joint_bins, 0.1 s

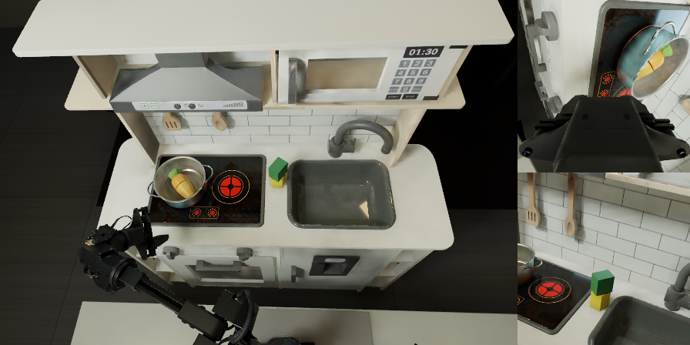R joints 61 13 -7 -41 92 -27, 250 243 146, 53 -40 -75, 84 12 53, 31. Camera 0 -1 797, 49 5 -87, -1 -100 -7

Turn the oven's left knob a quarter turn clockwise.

134 127 137 120 126 127 155
